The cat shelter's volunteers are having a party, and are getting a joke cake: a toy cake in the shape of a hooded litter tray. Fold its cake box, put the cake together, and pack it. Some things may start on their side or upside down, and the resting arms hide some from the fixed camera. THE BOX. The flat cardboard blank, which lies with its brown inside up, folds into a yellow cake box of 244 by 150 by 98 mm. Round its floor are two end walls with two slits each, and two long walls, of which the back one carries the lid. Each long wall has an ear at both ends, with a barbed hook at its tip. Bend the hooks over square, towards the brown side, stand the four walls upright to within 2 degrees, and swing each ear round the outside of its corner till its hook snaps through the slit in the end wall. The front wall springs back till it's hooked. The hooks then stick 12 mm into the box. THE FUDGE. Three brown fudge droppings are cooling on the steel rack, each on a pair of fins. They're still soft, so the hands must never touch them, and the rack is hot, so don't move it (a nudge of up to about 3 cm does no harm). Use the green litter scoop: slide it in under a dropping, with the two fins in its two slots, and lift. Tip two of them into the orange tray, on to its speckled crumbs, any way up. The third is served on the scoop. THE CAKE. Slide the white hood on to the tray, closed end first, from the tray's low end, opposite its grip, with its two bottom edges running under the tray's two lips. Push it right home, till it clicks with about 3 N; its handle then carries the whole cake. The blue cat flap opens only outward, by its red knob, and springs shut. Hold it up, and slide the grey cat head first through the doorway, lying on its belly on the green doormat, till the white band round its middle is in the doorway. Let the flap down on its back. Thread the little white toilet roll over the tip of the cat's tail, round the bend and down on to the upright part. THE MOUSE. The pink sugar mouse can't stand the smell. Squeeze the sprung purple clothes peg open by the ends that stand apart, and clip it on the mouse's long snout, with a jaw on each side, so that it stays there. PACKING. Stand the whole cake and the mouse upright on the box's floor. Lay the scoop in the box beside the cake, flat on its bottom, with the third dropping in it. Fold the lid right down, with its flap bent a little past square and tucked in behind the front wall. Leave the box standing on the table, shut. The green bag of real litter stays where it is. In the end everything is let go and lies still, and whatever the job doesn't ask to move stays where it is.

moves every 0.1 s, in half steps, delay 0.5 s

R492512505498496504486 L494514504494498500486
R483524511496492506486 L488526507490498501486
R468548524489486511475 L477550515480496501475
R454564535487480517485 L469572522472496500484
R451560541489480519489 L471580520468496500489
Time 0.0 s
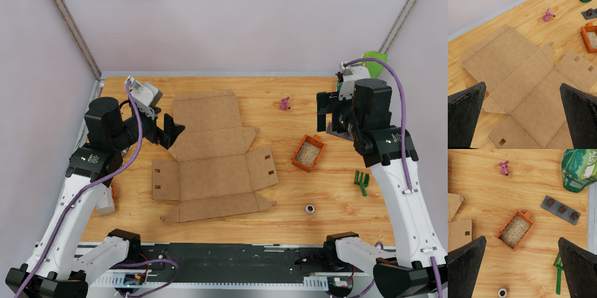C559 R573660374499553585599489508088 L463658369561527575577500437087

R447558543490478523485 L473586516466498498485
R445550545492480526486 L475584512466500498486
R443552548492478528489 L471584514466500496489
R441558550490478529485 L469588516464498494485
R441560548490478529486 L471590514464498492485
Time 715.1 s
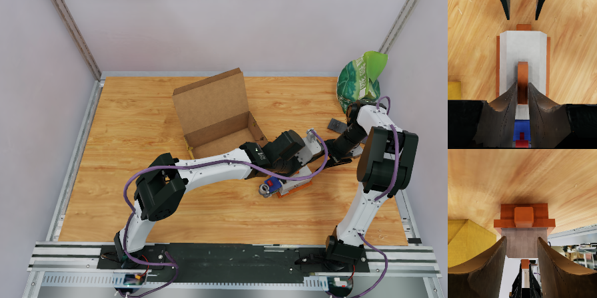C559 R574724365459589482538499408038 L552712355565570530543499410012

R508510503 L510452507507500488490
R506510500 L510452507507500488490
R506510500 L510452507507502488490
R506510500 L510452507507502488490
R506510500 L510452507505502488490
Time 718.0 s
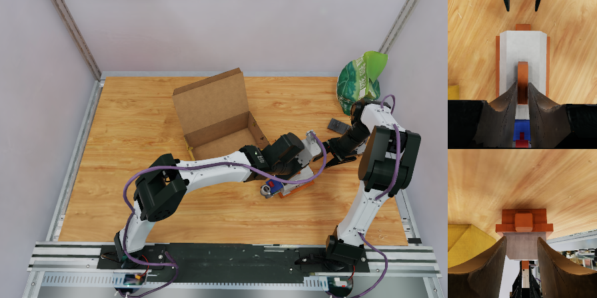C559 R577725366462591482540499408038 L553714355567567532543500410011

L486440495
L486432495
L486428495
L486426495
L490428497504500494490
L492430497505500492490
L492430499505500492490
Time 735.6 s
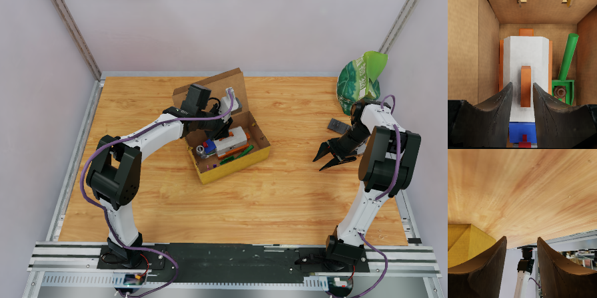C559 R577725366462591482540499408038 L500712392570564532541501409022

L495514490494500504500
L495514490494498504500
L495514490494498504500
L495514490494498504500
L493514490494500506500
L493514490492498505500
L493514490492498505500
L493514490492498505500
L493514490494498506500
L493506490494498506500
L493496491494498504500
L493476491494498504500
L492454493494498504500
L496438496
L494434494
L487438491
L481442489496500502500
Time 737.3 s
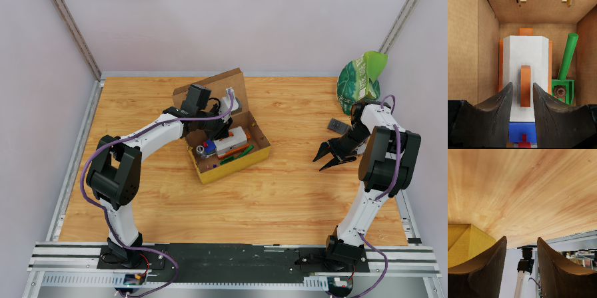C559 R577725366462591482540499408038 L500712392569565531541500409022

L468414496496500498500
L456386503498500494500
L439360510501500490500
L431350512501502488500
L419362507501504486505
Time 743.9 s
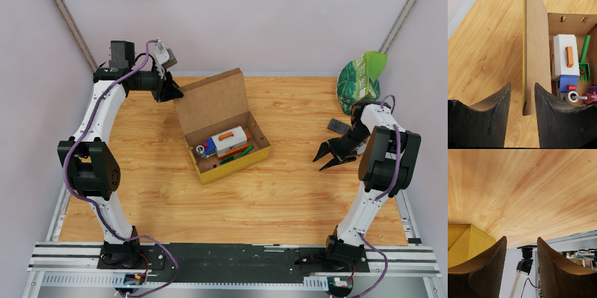C559 R577725366462591482540499408038 L464678408583543535541497409027

L500466500514496505500
L500466500514496505500
L500466500514496505500
L500466500514496505500
L500466498514496505500
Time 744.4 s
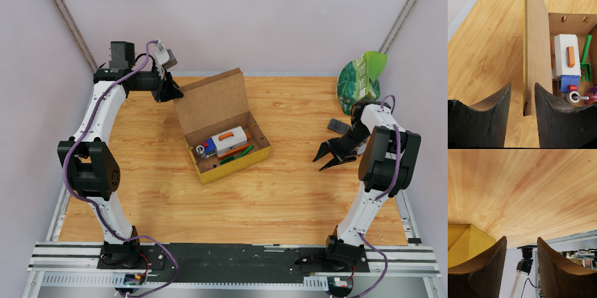C559 R577725366462591482540499408038 L464678409583543536541498409027

L500470498512498503500
L502478498508500503500
L504492500
L504500502
L504500502
L504500502
L504500502
L504500502
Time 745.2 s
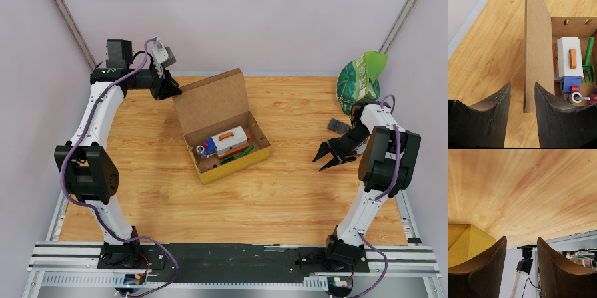C559 R577725366462591482540499408038 L463674408582542539542503409027

L504500502
hold
hold
hold
hold
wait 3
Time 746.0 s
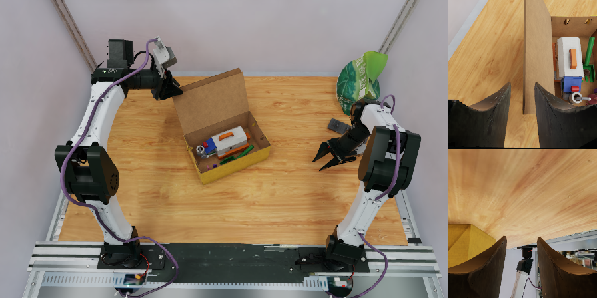C559 R577725366462591482540499408038 L464674408582543539541504409027

L500504500
hold
L500504500498500500473
L500504502498500500473
L500504502498500500482
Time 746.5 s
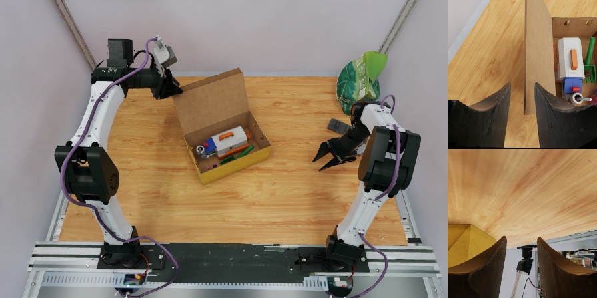C559 R577725366462591482540499408038 L464673408582542539541505409027

L500504502
L500504502
L500504502
L502504498504500500498
L502502496508500503498
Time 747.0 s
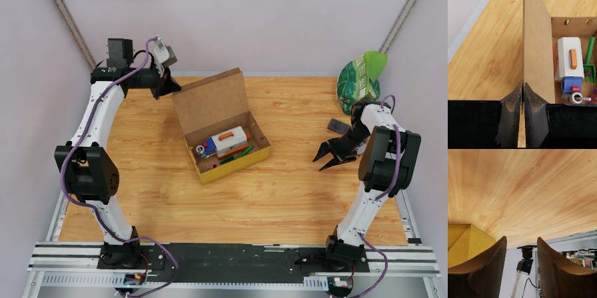C559 R577725366462591482540499408038 L464673408581543539541505409002

L505500488519498509498
L509498481531498514498
L514496471541498519498
L516494467545500519498
L516492467549500521498
L516492469551502521498
L516494469551502521498
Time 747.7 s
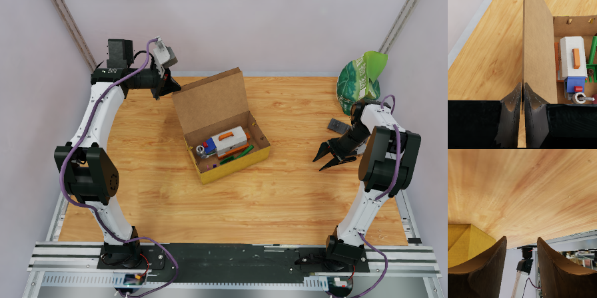C559 R577725366462591482540499408038 L464673408581542541542509410002

L518494469551502521498
L516496471553502523498
L516496473553502523498
L511498481553502523498
L509500485553502523498
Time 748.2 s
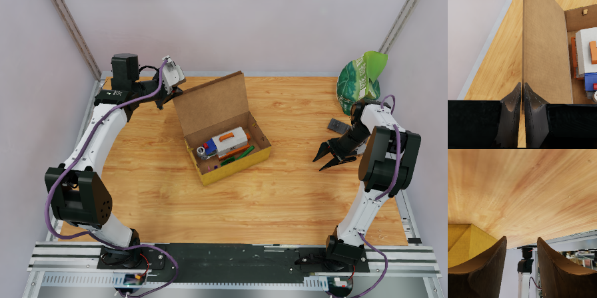C559 R577725366462591482540499408038 L466672402574539554539541417002

L507502490555502524498
L507502490555502524498
L507500492557502524498
L507500492557502524498
L507500492557502524498
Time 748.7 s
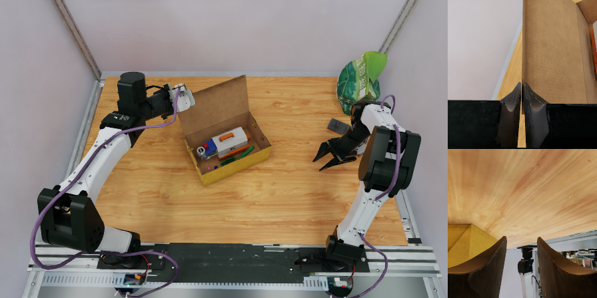C559 R577725366462591482540499408038 L468672398569532565531568433002

L505500492557502524498
L505498492557502524498
L505498492557502524498
L505498492556502526498
L503498492558502526498
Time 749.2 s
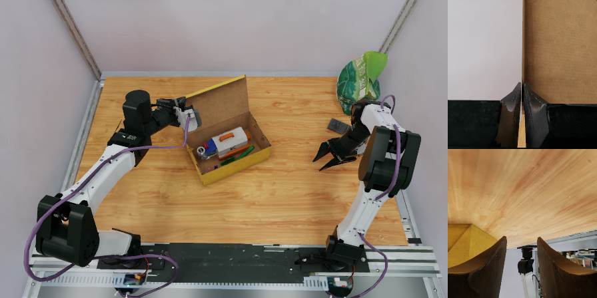C559 R577725366462591482540499408038 L469674397566522572521586454002

L502498494560502526498
L502498494560500526498
L502496494562500526498
L501496492560500526498
L501496490558500526498
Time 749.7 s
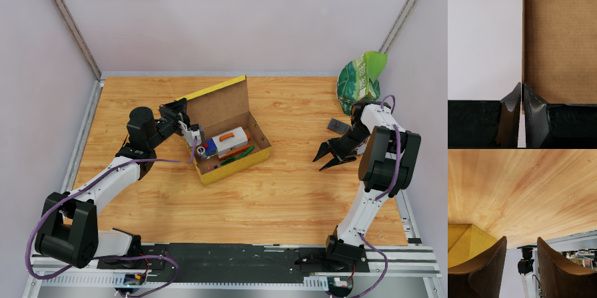C559 R577725366462591482540499408038 L469675397564509576507598482002

L499496488557500524498
L497494488547500519498
L495494486539500515498
L495492484527502510498
L495492482520502505498
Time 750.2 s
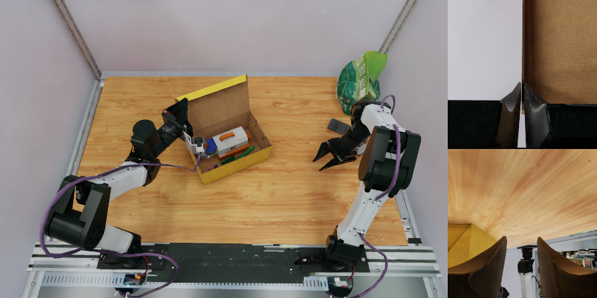C559 R577725366462591482540499408038 L470677398565496576494599510002

L495490482516502503498
L495490482514502503498
L495490484508502501498
L495490484504502498498
L495490484492502493498
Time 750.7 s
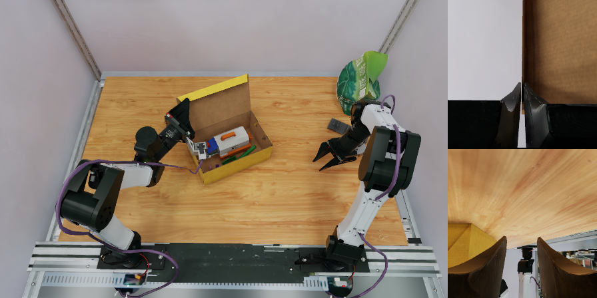C559 R577725366462591482540499408038 L471678398565488575484594529002

L495488484483502489498
L493486484473502484498
L493484486469502484498
L495486490473500484498
L498486494479500487498
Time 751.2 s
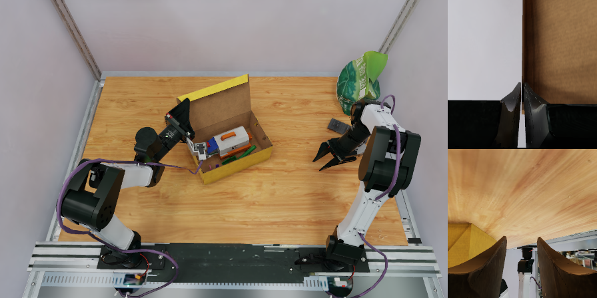C559 R577725366462591482540499408038 L471678398566487574485594530002

L500488494489500491528
L500488494494502494528
L500486494498500496524
L498480494502500494500
L498476494505500492500
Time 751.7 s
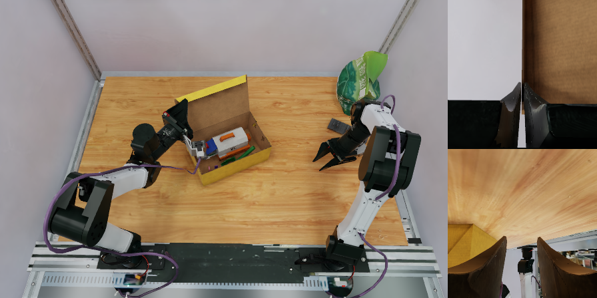C559 R577725366462591482540499408038 L469677397565496576492599512002

L498474494505500492500
L498474494505500492500
L498474494505500492500
L499474492505500492500
L499474492507500492500
